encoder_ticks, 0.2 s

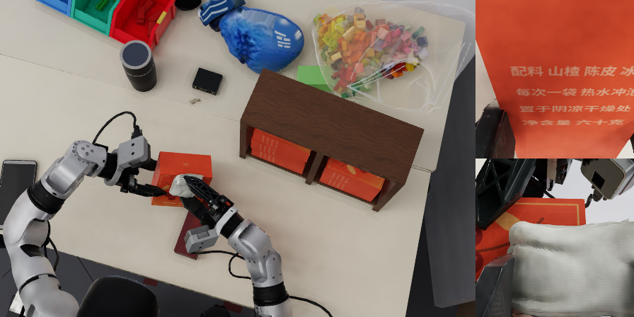R joints -34 -33 12 -8 -13 -25 35, 305 6 198, 38 92 3, 30 -16 94, 56. L joints -64 54 -26 4 -47 62 -60, 316 64 149, 15 -82 -56, -89 -36 29, 49. Camera 42 -174 1392, 28 8 -96, 30 -95 0
1657,1677,2188,1957,1899,1758,2446,56,1318,2664,1754,2094,1511,2756,1362,49

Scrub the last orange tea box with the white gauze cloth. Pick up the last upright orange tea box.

1645,1693,2203,2017,1878,1728,2427,16,1318,2664,1755,2094,1510,2758,1361,6
